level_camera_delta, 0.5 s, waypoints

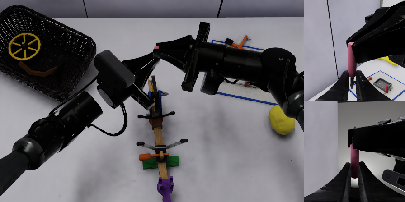R 19 629 385, -94 19 29, -29 3 -96, 8. L 0 664 384, 72 4 69, 69 9 -72, 8. Camera 931, 0 92 40, 100 0 0

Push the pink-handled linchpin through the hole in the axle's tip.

R498501501500500500492 L498501501500499500516
